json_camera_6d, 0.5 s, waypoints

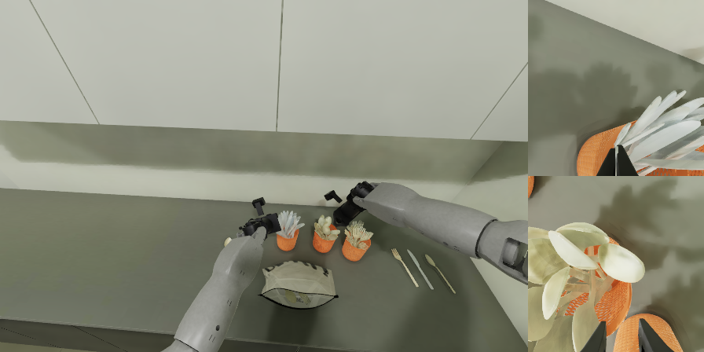R 304 192 892, -20 63 75, 76 -39 53, 20. L 37 185 883, 34 1 94, 89 -34 -31, 1. Base. Camera 884, 0 -74 -67
{"right": {"position": [0.304, 0.192, 0.892], "rotation": [-0.622, -0.674, 0.399, 0.757, -0.385, 0.528], "gripper": 0.020}, "left": {"position": [0.037, 0.185, 0.883], "rotation": [-0.314, -0.941, 0.124, 0.887, -0.337, -0.315], "gripper": 0.001}, "base": [0.000, 0.000, 0.000]}

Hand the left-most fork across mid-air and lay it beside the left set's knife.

{"right": {"position": [0.304, 0.185, 0.892], "rotation": [-0.621, -0.678, 0.393, 0.757, -0.390, 0.524], "gripper": 0.019}, "left": {"position": [0.033, 0.185, 0.884], "rotation": [-0.313, -0.942, 0.123, 0.889, -0.337, -0.311], "gripper": 0.000}, "base": [0.000, 0.000, 0.000]}
